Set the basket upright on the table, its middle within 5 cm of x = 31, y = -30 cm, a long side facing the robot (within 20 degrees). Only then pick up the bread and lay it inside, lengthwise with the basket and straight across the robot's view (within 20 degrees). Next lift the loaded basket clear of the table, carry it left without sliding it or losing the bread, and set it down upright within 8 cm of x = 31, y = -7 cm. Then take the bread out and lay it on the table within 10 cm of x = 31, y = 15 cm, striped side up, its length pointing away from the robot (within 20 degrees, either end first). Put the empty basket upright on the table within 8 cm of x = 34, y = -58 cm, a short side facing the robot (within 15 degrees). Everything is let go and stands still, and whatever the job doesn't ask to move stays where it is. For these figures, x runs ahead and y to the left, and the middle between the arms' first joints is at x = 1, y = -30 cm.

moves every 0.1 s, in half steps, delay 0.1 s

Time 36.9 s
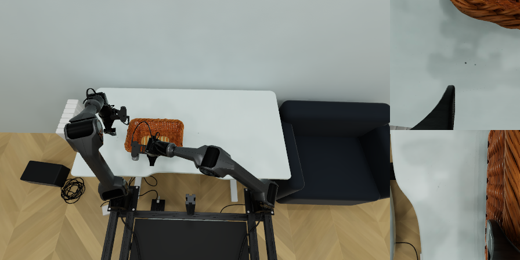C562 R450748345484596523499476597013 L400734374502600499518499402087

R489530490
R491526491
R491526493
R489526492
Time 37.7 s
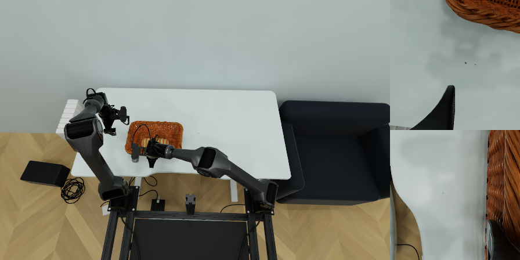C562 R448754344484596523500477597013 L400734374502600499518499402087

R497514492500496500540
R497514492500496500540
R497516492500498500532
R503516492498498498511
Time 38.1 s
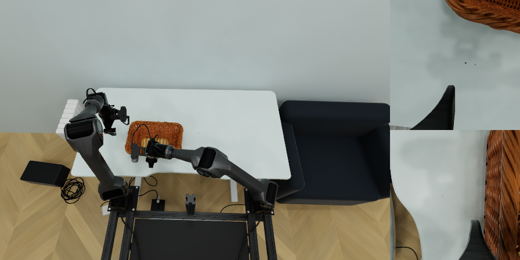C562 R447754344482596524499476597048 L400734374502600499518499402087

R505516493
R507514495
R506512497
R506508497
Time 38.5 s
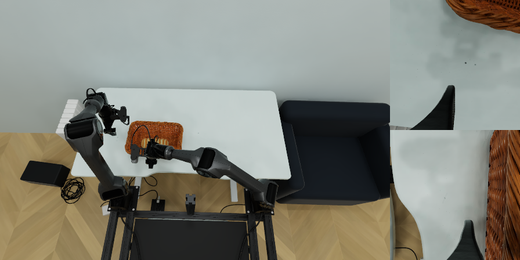C562 R447755344482596523499476597054 L400734374502600499518499402087

R505506497
hold
hold
hold
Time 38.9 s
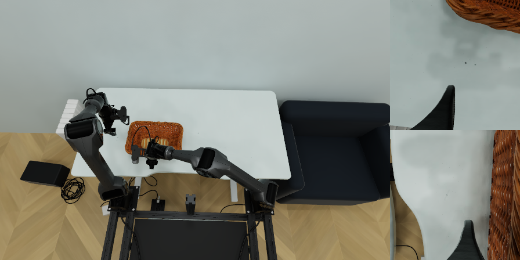C562 R448756344483596523498476597054 L400734374502600499518499402087

hold
R497470492
R498440484
R498442484
R508426483
R519420482
R527418482
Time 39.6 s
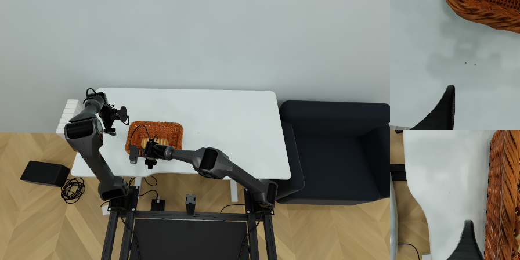C562 R448748341483596523498477597054 L400734374502600499518499402087

R544436486 L521500497500502500500
R564458489 L542500492500504500500
R575476494 L563502484500506500500
R576484503 L579502483502508500500
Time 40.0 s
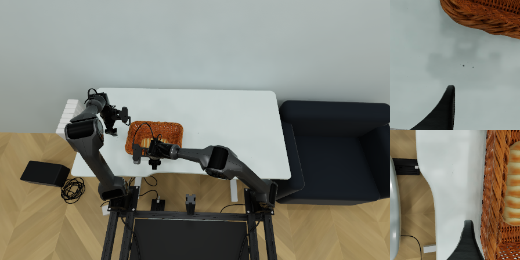C562 R456740337484596522497477597054 L403734373502600498516497401087

R576484508 L583502485502508500500
R577484513503504505500 L583502487504508501500
R577484513503504505500 L583504487504508501500
R575484512503502505500 L583506485504508499500
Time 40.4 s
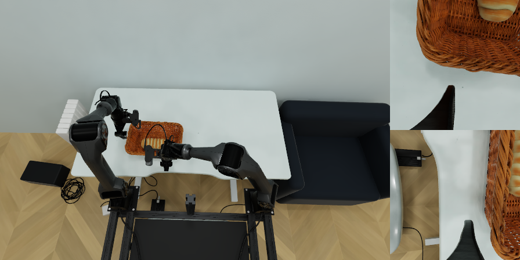C562 R468739336484597521496478598054 L414734370502600496512496401087

R575486512 L583508485504508499500
R577486511 L583508485504508501500
R577486511 L583510485504508501500
R577488511 L583512485504508501500
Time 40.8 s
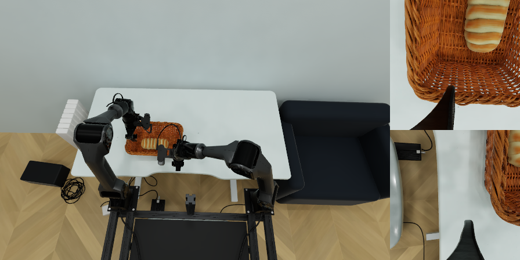C562 R481738336484596521498479598054 L428735367502600496506496400087

R577488511 L583514485504508499500
R573488510 L579514485504506499500
R551488509 L554512489
R543490508 L544514492502502500500
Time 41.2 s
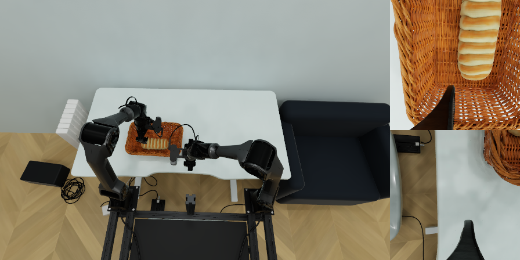C562 R496738336483596521498478598054 L442736364501600498500498400087

R539490507 L536514491
R541492508 L536516491500504500500
R535492507 L529514492
R529492506 L519512497
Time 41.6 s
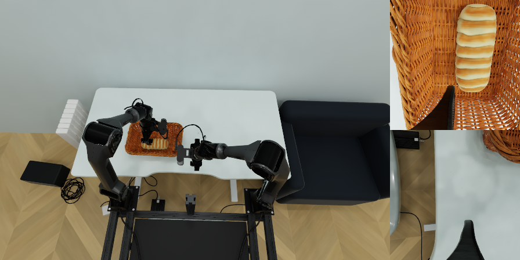C562 R502737336483596522498478597054 L447737363501600498499498400087

R523492505 L510510497
R519492507 L506508499
R517492506 L506508499
R518492504 L506508499
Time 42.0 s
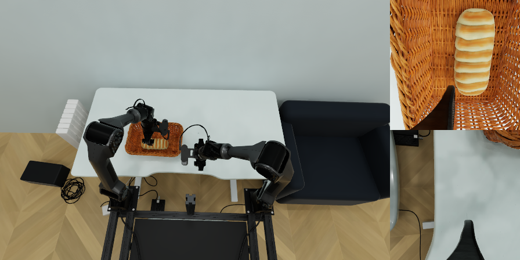C562 R507737337483596522497477597054 L448738363501600498498498400087

R520492505 L506508499
R516494504 L504506499
R507494505 L502504498
R503494505
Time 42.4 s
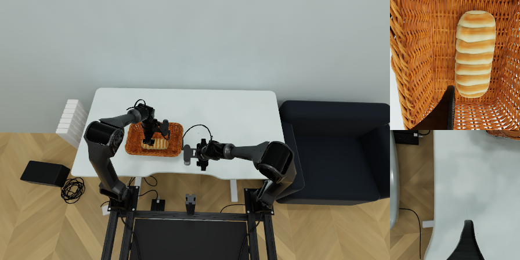C562 R509737337483596522497477597054 L449739363501600498498498400087

R501492506
R501492506
R501492504
R501494504
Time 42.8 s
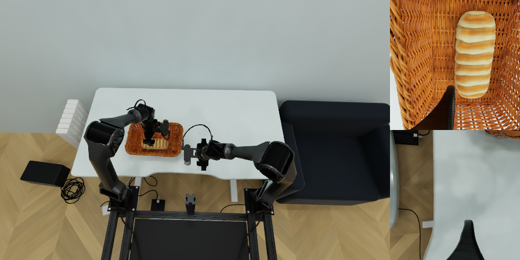C562 R509737337483596522497477597054 L449739363501600498498498400087

R502496502
hold
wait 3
L497514510
L494530517
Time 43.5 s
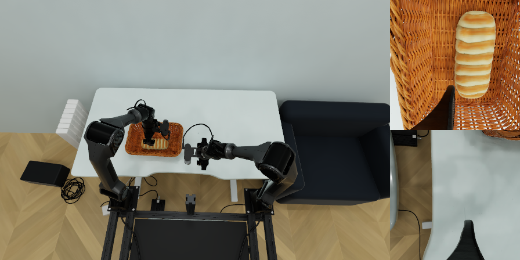C562 R509736337482596523498477597054 L449739363501600498498498400087

L493548521500502500500
L492558525
L493564521
L496568516
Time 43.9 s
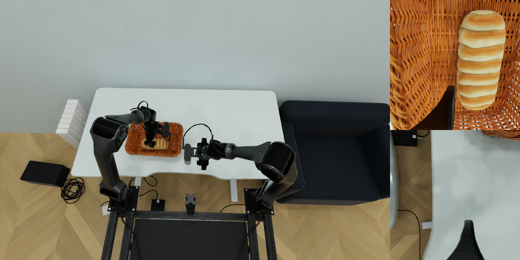C562 R509736337482596523498477597054 L449748364500600497498497400087

L496570512
L495572505
L493564505
L493556505
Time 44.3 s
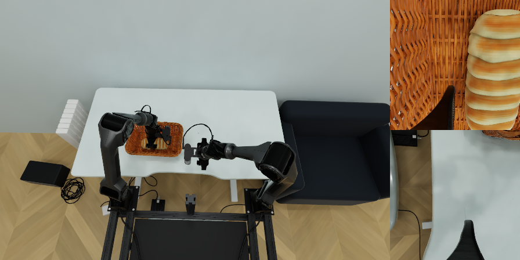C562 R509736337482596523498477597054 L449760365501600497497497400087

L495532505502500500460
L495514505502498500460
L495502503502498500471
L495500503502498498489
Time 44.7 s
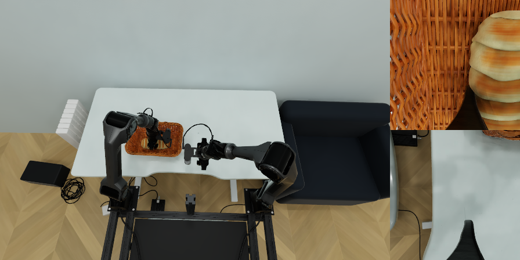C562 R509736337482596523498477597054 L449765365501600498496498400054

L494500503500498498490
L494500503500500500490
L496470501500496500490
L498440500500490500490
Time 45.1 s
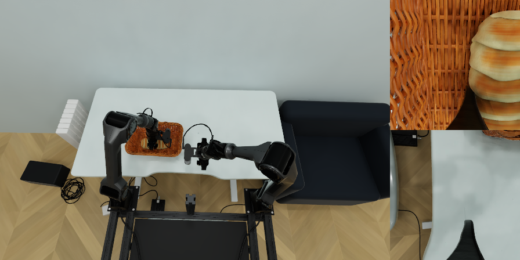C562 R509736337482596523498477597054 L448766365501600498496498400054

L498404500500484500490
L499382496500480500490
L499384496498480500490
L501392496498480498490
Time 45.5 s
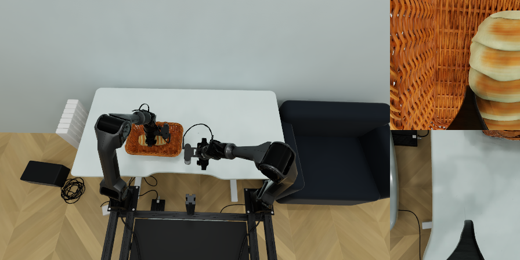C562 R509736337482596523498477597054 L447752366500600499503499400054

L503430496498486498490
L503462496498490498490
L504482499
L504486501
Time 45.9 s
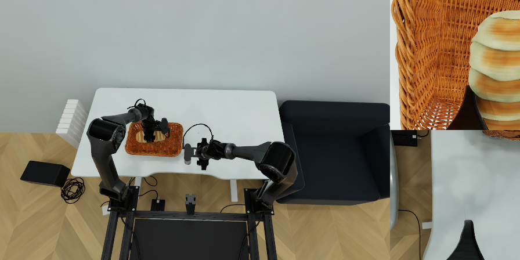C562 R509736337482596523498477597054 L447742366500600499509499400054

L504486501
L504486501
L504490503
L502494502
